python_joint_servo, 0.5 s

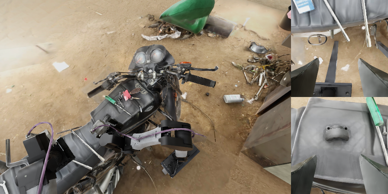R joints 49 99 51 19 49 -3, 369 -36 111, 95 -7 -32, 7 -90 42, 68. L joints -12 82 92 -72 -6 -10, 296 210 244, 47 1 -88, 1 -100 -1, 61. Camera -5 4 960, 40 -32 -86, -62 -78 0
right.servo_j([0.848, 1.723, 0.883, 0.334, 0.861, -0.059])
right.gripper.move(0.068)
left.servo_j([-0.203, 1.439, 1.611, -1.256, -0.105, -0.183])
left.gripper.move(0.061)

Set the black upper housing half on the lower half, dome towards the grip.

right.servo_j([0.827, 1.754, 0.932, 0.346, 0.837, -0.076])
left.servo_j([-0.183, 1.413, 1.606, -1.269, -0.081, -0.164])
left.gripper.move(0.062)
